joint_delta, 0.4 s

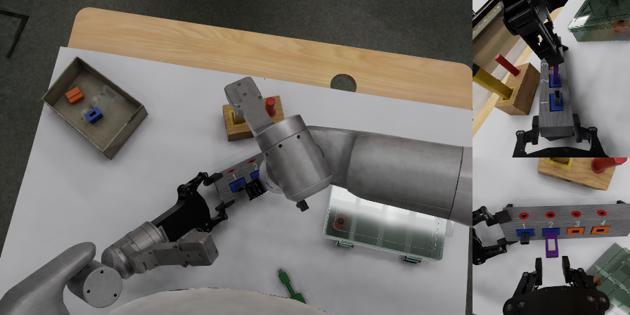R joints 72 24 -102 -103 137 39 -64, 312 -4 105, 8 8 -99, 61 -79 -1, 27. L joints 25 34 32 -97 21 -12 2, 296 76 42, 72 -60 -36, -69 -52 -50, 44. Camera 134 17 944, 24 4 -97, 18 -98 0

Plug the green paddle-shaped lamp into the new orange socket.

R453704460282253414621501 L500500500500500500500456
